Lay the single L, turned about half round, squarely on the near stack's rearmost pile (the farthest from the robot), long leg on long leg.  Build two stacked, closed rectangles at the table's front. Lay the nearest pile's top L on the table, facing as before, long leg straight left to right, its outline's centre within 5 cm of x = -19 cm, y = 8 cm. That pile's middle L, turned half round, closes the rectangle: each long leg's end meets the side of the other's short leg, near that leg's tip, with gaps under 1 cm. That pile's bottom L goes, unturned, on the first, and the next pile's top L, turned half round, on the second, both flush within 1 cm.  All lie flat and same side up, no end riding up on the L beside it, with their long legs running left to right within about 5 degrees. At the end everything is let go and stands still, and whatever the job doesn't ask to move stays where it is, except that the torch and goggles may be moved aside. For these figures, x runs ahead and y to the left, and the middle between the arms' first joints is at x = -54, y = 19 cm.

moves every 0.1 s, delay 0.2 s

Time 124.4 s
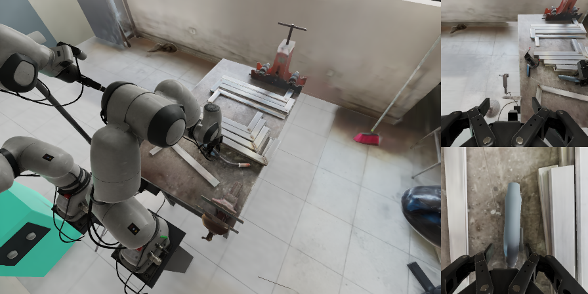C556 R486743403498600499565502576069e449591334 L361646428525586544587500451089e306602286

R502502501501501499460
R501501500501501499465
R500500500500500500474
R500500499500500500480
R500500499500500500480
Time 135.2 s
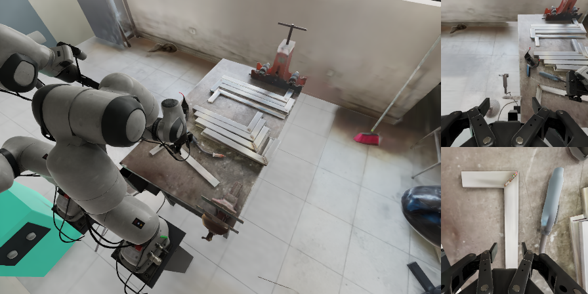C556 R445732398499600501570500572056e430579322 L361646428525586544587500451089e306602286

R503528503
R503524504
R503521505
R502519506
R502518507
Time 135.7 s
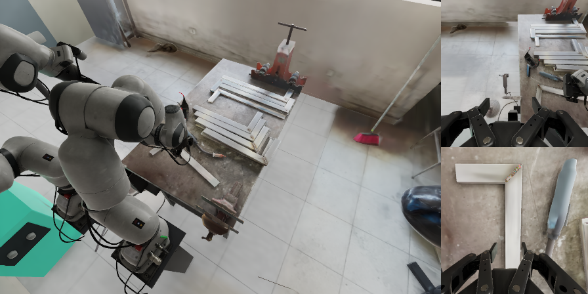C556 R444739397499600501569500572056e433582327 L361646428525586544587500451089e306602286

R502517507
R502518507
R502518507
R502515507
R502513508
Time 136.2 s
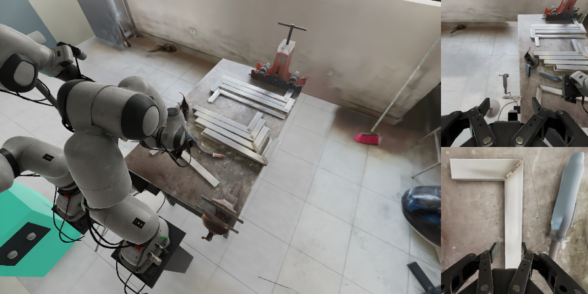C556 R444742397499600501569500572056e434583330 L361646428525586544587500451089e306602286

R502510508
R503509508
R503508507
R503509506
R502508505
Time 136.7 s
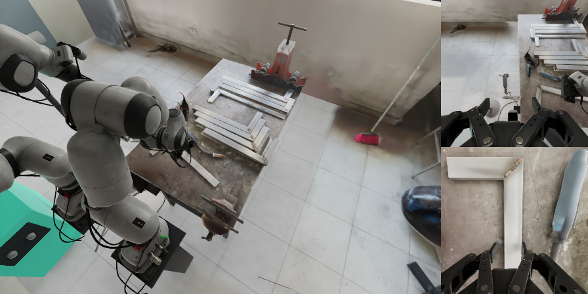C556 R444743397499600501569500572056e435584331 L361646428525586544587500451089e306602286

R501507504
R500504503
hold
hold
R500497499
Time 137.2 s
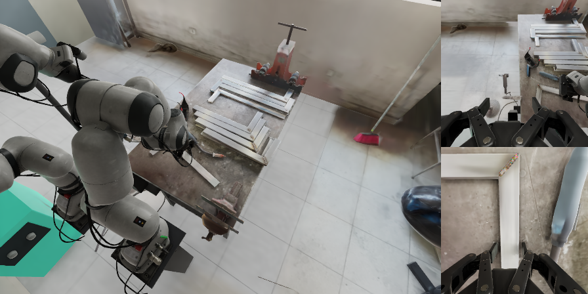C556 R445746399500600500570500571056e435586334 L361646428525586544587500451089e306602286

R500497498
R500497498
R500497498
R500497498
R500497498
R500497498
R500497498
R500498498500499500473
R500498497500499500473
R500499497499499500477
R500499497499499500486
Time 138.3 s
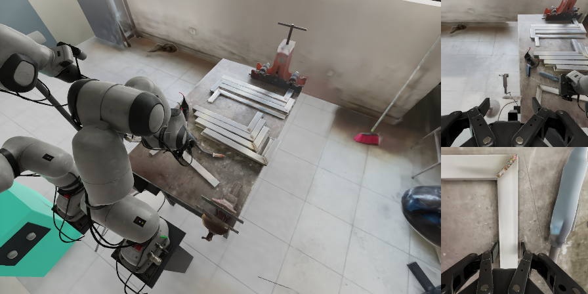C556 R445746400500600500570500571044e435586334 L361646428525586544587500451089e306602286

R500499497499499500490
R500499497499499500490
R500499497499499500490
hold
hold
hold
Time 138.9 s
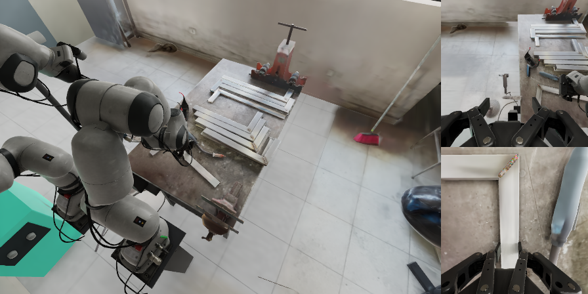C556 R445746399500600500570500572039e435586334 L361646428525586544587500451089e306602286

hold
R500494501
R500489502
R503476504501504500490
R507464507501508500490
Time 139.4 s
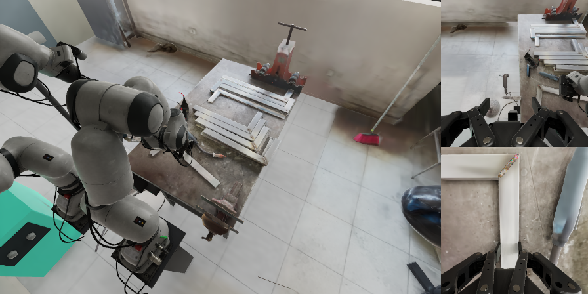C556 R445745398500600499569501572039e434585332 L361646428525586544587500451089e306602286

R514459511502516500490
R520457515502522500490
R523459519502527500490
R525462522501530501490
R526467524501531501490
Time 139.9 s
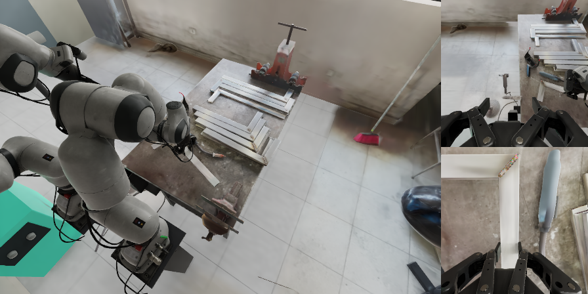C556 R449735400501600499578500563039e432581326 L361646428525586544587500451089e306602286

R527472525501532501490
R527477526501532501490
R527482527501532501490
R528487528502532501490
R529491529502532501490
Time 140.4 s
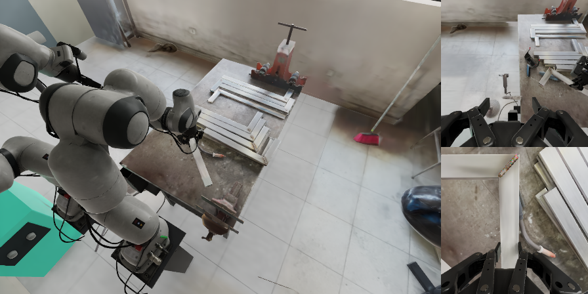C556 R460723405501600499595499530039e431579322 L361646428525586544587500451089e306602286

R529497530501532502490
R530502531501532502490
R530507533501532502490
R531511533500532502490
R531513534500532502490
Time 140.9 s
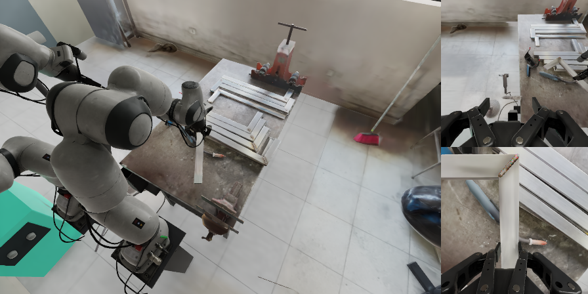C556 R469718410502600500600498498039e433580323 L361646428525586544587500451089e306602286

R531514535500532502490
R531514535501532502490
R531514535501532502490
R531514535500532502490
R531514535500532501490
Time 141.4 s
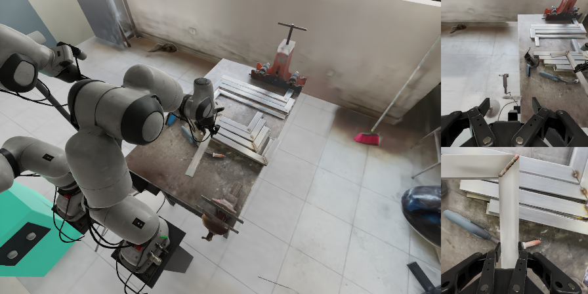C556 R482719418501600500591499459039e438585330 L361646428525586544587500451089e306602286

R531514536500532501490
R531515536500532501490
R531515535500531501490
R531515535500531501490
R532516534500531501490
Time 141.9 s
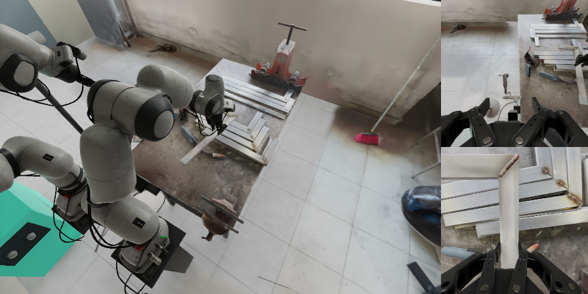C556 R493720425501600500571499429039e443590337 L361646428525586544587500451089e306602286

R532516534500532501490
R530516535500532501490
R529516535500531500490
R525516536500531500490
R522517536500531500490
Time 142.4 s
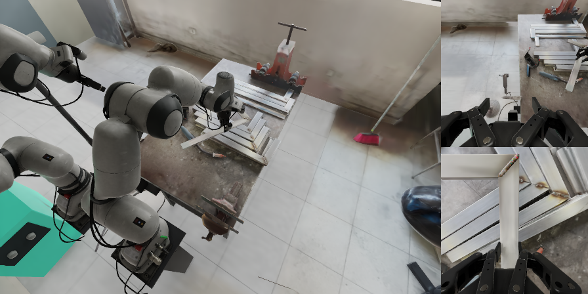C556 R503722432500600500541500409039e446597344 L361646428525586544587500451089e306602286

R517517536500531500490
R514516536500531500490
R509516536500531500490
R506515536500531500490
R501515537499531500490
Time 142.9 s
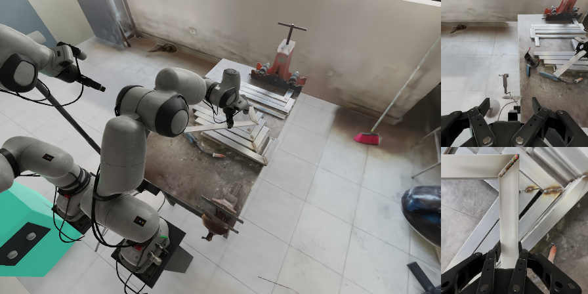C556 R509723439500600500506500400039e448604350 L361646428525586544587500451089e306602286

R497515537499531500490
R494515535500528500490
R492515532500525499490
R493514528500521499490
R495513523500516500490
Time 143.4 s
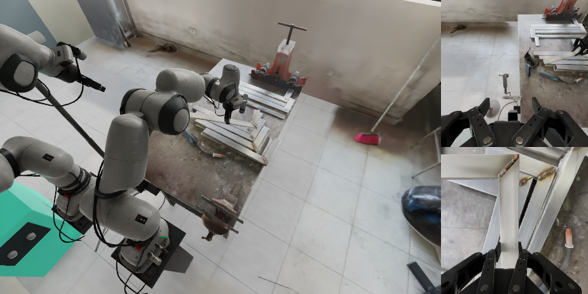C556 R508723447499600500475500403039e447609354 L361646428525586544587500451089e306602286

R496513520500514500490
R496513518500512500490
R496513518500512500490
R494513518499511500490
R493513518499511499490
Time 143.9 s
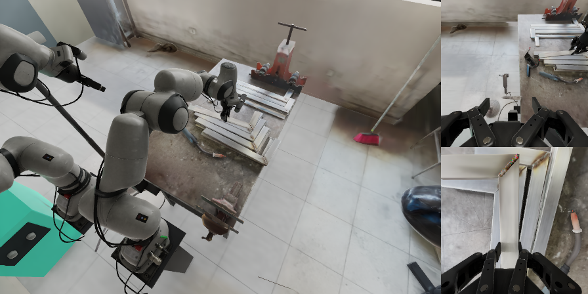C556 R505723452499600500459500409039e446612357 L361646428525586544587500451089e306602286

R495513516500509499490
R497513515500507499490
R499513512500505500490
R501513511500504500490
R501513511500503500490
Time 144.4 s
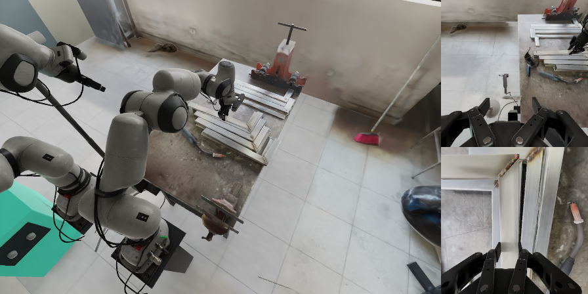C556 R503723454500600500452500412039e445613358 L361646428525586544587500451089e306602286

R500513511500503500490
R500512510
R500510508
R500505505
R501501502
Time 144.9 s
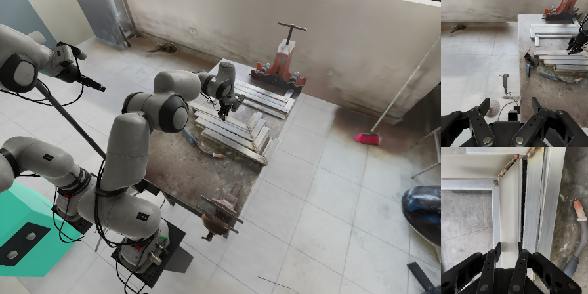C556 R503726456499600500450499414039e445615360 L361646428525586544587500451089e306602286

R501497499
R501496498
R500497497
R499498497
R498498497
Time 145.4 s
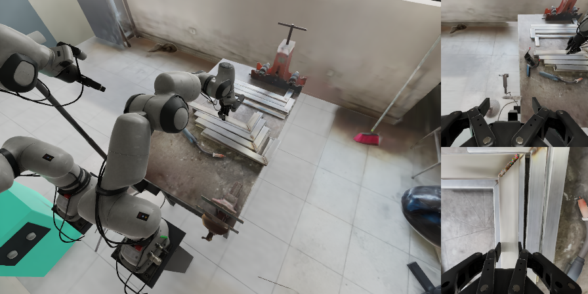C556 R504727457500600499449500414039e445618361 L361646428525586544587500451089e306602286

R498498497
R498498498
R498498498
R498498498
R502507505
R504514510
R506516513
R508521517
R509523520
R509523520
R508519517
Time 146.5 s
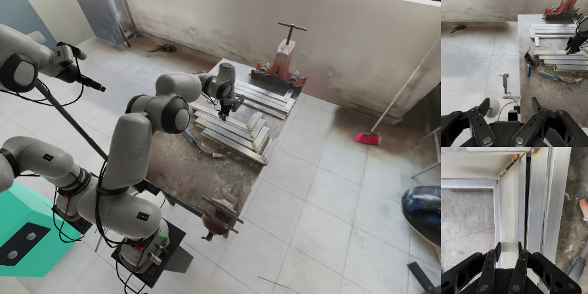C556 R504730458500600499449499414039e445621362 L361646428525586544587500451089e306602286

R506517515
R505516512
R504515511
R503515510
R503516509
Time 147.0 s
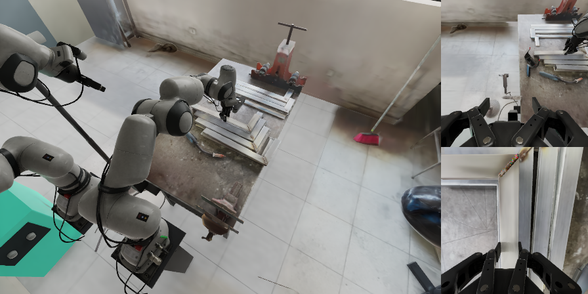C556 R506733460500600499450499414039e447626364 L361646428525586544587500451089e306602286

R503515509
R503515509
R503512509
R503511509
R504509509
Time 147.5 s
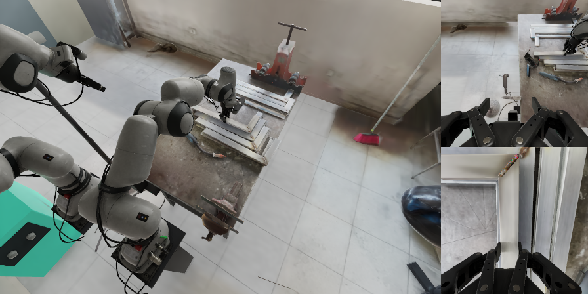C556 R506736460500600498450498414039e447628364 L361646428525586544587500451089e306602286

R504508509
R504508509
R503509509
R503508508
R503507506
R502504504
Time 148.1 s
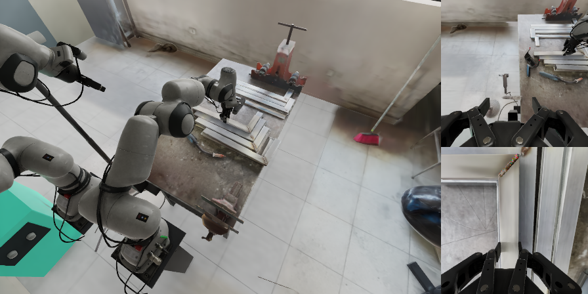C556 R506737461499600499449499414039e448629365 L361646428525586544587500451089e306602286

R501502502
hold
hold
hold
hold
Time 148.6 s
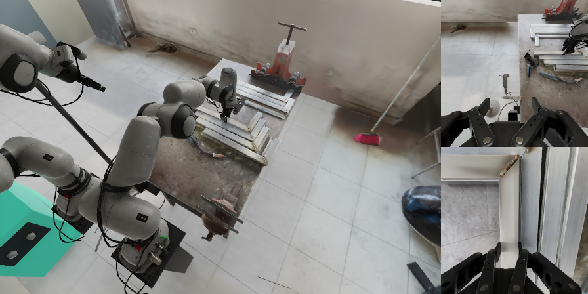C556 R507738463500600500449500414039e449631365 L361646428525586544587500451089e306602286

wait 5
R499501498500500500515
R499501498500500500515
R499501498500500500515
R500500499500500500507
hold
hold
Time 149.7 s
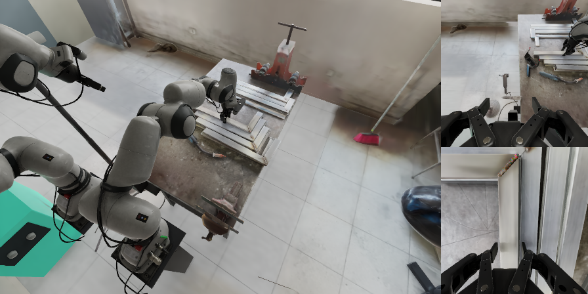C556 R506739463499600500449499414054e449631365 L361646428525586544587500451089e306602286

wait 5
R503486498
R505473498501500499500
R520473494502500498490
R533476488503500498490
R544484483504499497492
R537492484503498498500
R537496484503498498489
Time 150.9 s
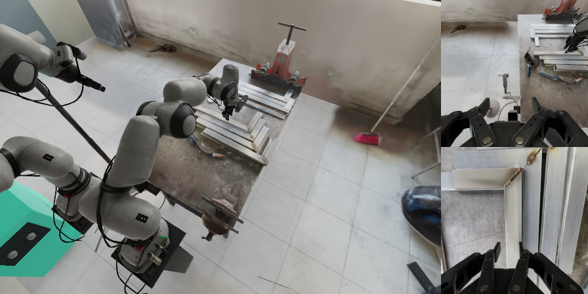C556 R512732463501600503448503415044e450629364 L361646428525586544587500451089e306602286

R536496486504497498490
R540494487505497497490
R531494489504497498500
R533493489504497498489
R534493490505497498489
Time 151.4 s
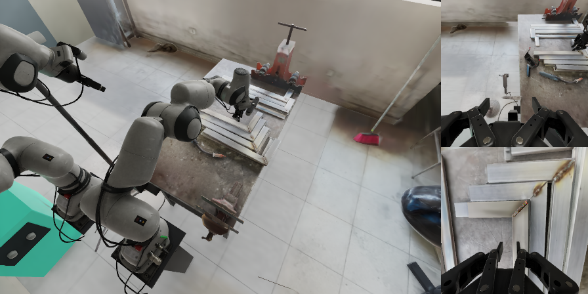C556 R529731457506599508448510415033e456627361 L361646428525586544587500451089e306602286

R539492490506497498492
R532494491505497499500
R534495491505497499489
R536496494506497499489
R538496496507496498492
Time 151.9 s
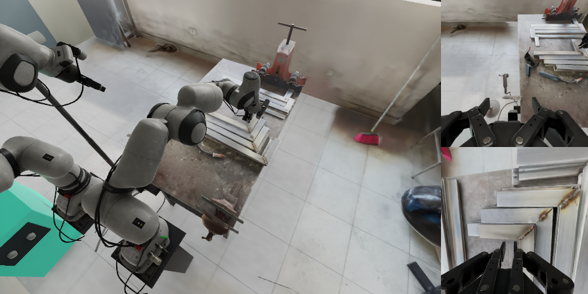C556 R542729453510599513448516416020e460628358 L361646428525586544587500451089e306602286

R532497499506496499500
R530498501506496499492
R527500504505497498492
R526501506505497498495
R523503506504497498500
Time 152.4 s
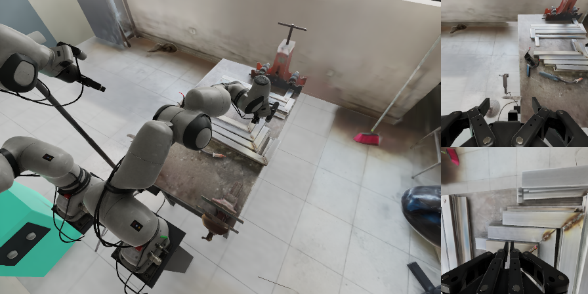C556 R555727448512597519449523417002e465628355 L361646428525586544587500451089e306602286

R521503507504496499500
R515503508503496499500
R514503508503497499490
R513503508503497499497
R513503508503497499497
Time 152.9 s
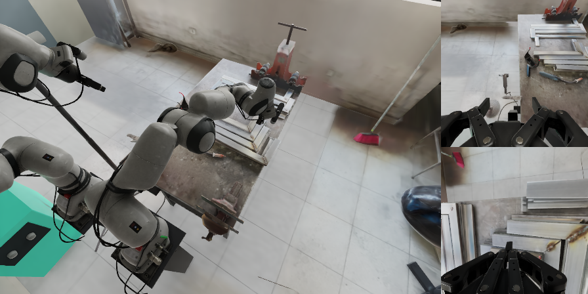C556 R561727447514597521450525417003e468630354 L361646428525586544587500451089e306602286

R514503507503497499500
R515503506503497499500
R512503507503497499500
R509503507503496500500
R507503508503496500500
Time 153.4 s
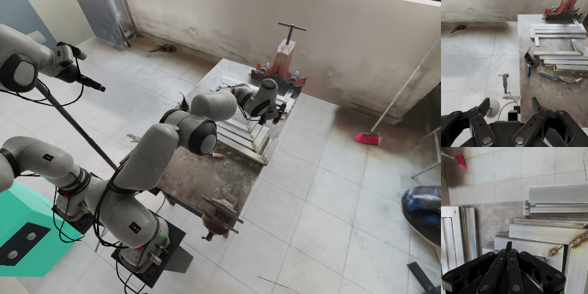C556 R564727447515596523450527418000e469632353 L361646428525586544587500451089e306602286

R505502508502497500500
R505502508502497500500
R504502508502497500500
R504502507
R504501505
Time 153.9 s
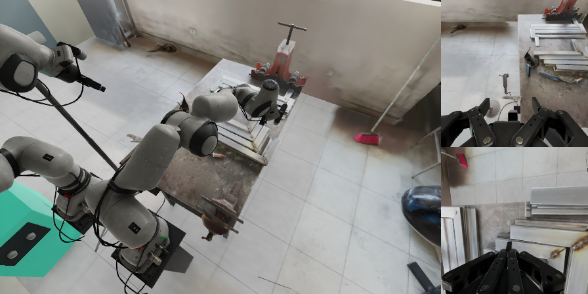C556 R564727448515596524451528417000e470633353 L361646428525586544587500451089e306602286

R503499503
R501498502
R499497500
R497498499
R497499499
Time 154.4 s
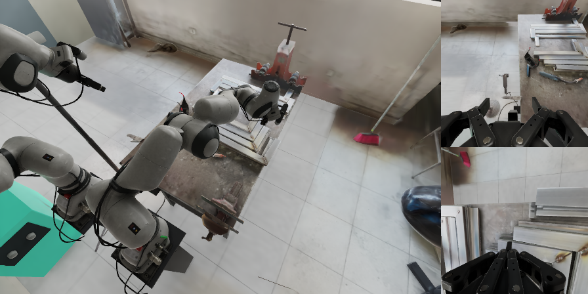C556 R566728449515595526453530417000e471636353 L361646428525586544587500451089e306602286

R498500498
R498500498
R499499498
R499499498
R499499498
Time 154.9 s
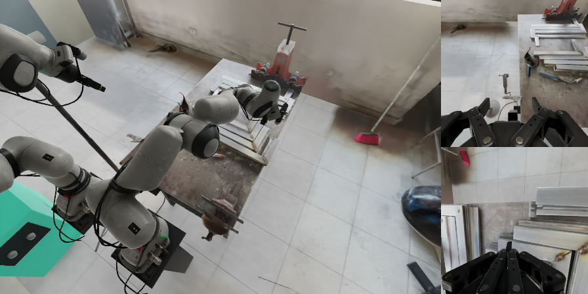C556 R566728449514596526453529417000e472638353 L361646428525586544587500451089e306602286

R499499498
R499499498
R507508505502500499500
R515517512504500497500
R522525517506500496500
R528531522507500495500
R525532520507500495500
R520530517506500495500
R511522510504500496500
R505513505504500497500
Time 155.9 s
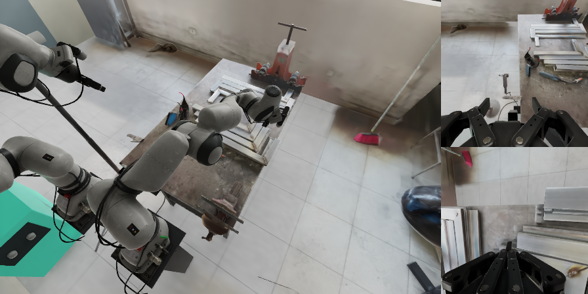C556 R571735452515594529453533418000e474647353 L361646428525586544587500451089e306602286

R501505501503500497500
R498500496503500498500
R495499491
R492498487
R489496485
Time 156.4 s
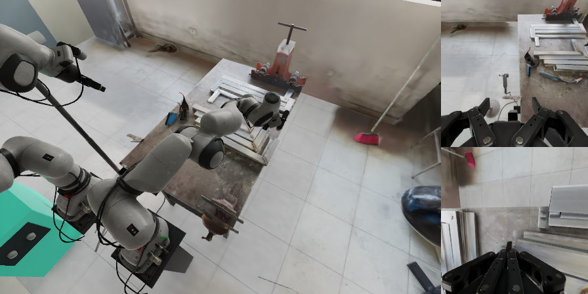C556 R572741452518593532454537419000e475651352 L361646428525586544587500451089e306602286

R487497483
R488498486
R489498489
R491499493
R492499495
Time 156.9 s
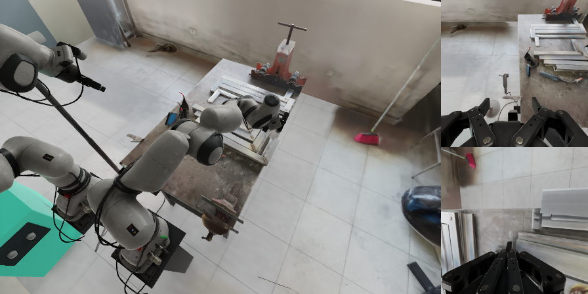C556 R571740449518593533454537420000e474644352 L361646428525586544587500451089e306602286

R501500500
R509501503
R520502499
R531503494
R538508486498500499500
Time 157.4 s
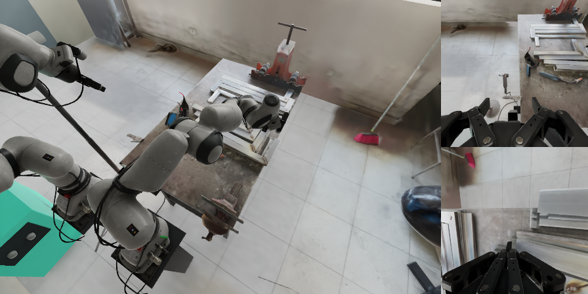C556 R571739449517593533454537420000e475644351 L361646428525586544587500451089e306602286

R541513480
R530518476494499500500
R517522474491499501500e511546489
R506521476490499502500
R500519477490499502500
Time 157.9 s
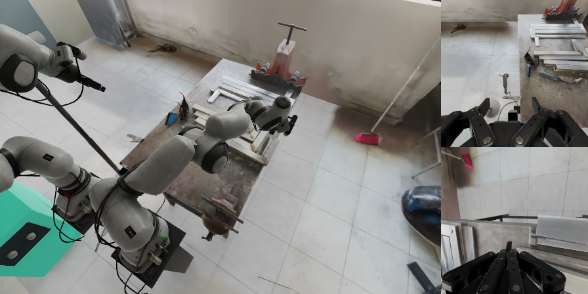C556 R581740442514594531452534419000e479651348 L361646428525586544587500451089e306602286

R498514479492500500500
R498510479494500499500
R496508477495501499500
R495504475495500498500
R492501475496500498500
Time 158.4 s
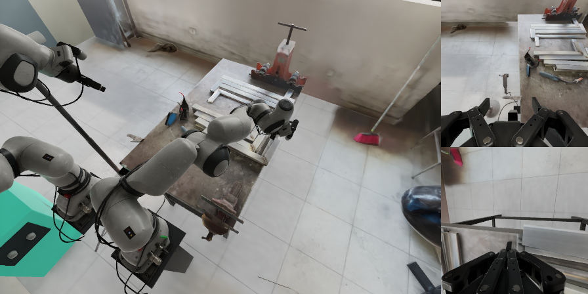C556 R580745435511596525452527417000e480652347 L361646428525586544587500451089e306602286

R490499475496500499500
R488499475497500499500
R487499474
R487500474
R485502473
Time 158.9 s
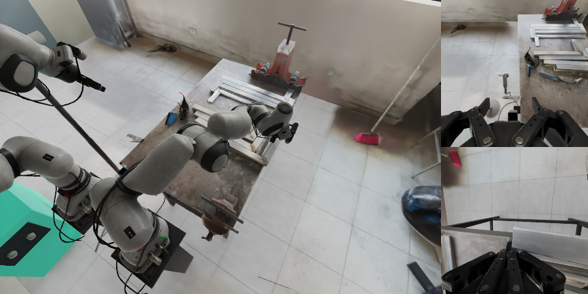C556 R579745429512596524452527416000e479643347 L361646428525586544587500451089e306602286

R484504472
R484505472
R483506473
R483506473
R486506479
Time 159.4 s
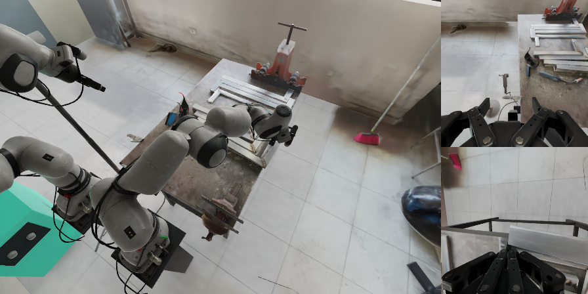C556 R577744423513596523453527416000e478634346 L361646428525586544587500451089e306602286

R489506484
R493494491
R496482497
R484474495497502502514
R470469491495503503508
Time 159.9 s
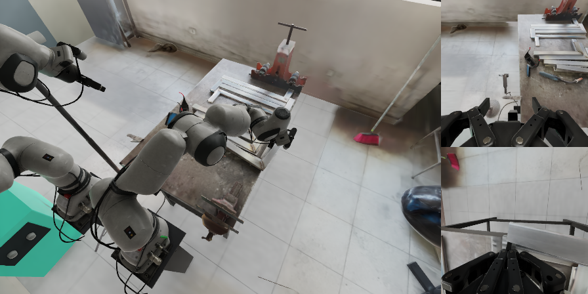C556 R575743419513597523452526416000e477628345 L361646428525586544587500451089e306602286

R456473484493505505517
R449479478492506505509
R446484473491507505508
R460490474492506503500
R461491472492507503512
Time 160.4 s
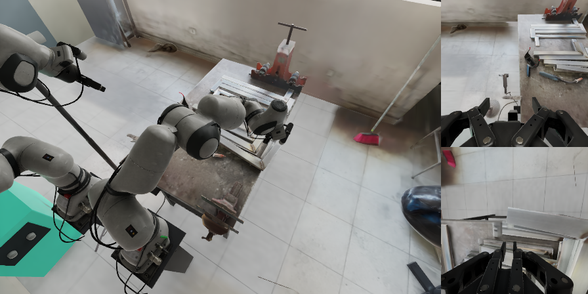C556 R563734419508598520450521416020e470618344 L361646428525586544587500451089e306602286

R461490472491507503512
R457488471491507503509
R466489476492506502500
R464488476492506502511
R463487475492507502511
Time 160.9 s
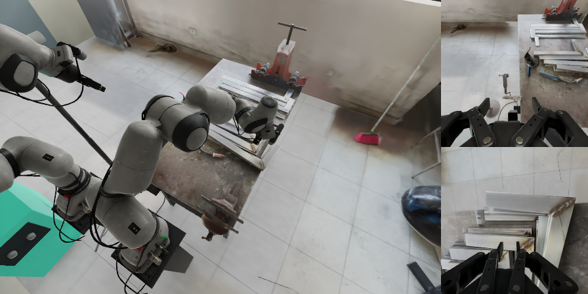C556 R550732414505599514445514418032e463608344 L361646428525586544587500451089e306602286

R462487474492507502508
R470488478493506501500
R473489480494505500508
R477490481494505500508
R480491481494505500506
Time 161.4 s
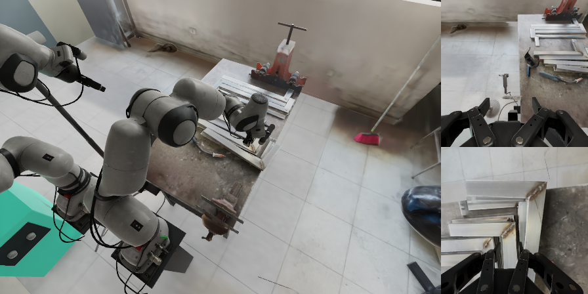C556 R536728410501600508441507420045e456600342 L361646428525586544587500451089e306602286

R483491483494505500500
R487491485495504500500
R493493488496504499500
R495493489496503499500
R495494489496503499500
